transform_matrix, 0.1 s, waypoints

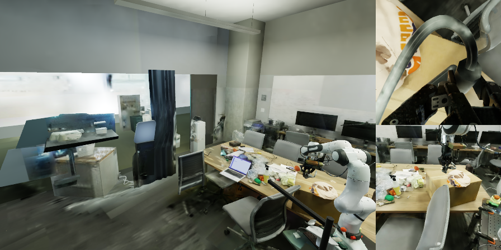R 551 -108 267, -6 13 -99, 37 92 10, 29. Camera -878 1262 1215, 96 -12 -26, -12 -99 0
matrix: -0.929 0.366 -0.060 0.551 0.356 0.925 0.134 -0.108 0.105 0.103 -0.989 0.267; gripper: 0.029

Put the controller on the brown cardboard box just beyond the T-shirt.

matrix: -0.845 0.535 -0.024 0.601 0.526 0.838 0.146 -0.133 0.098 0.111 -0.989 0.245; gripper: 0.000
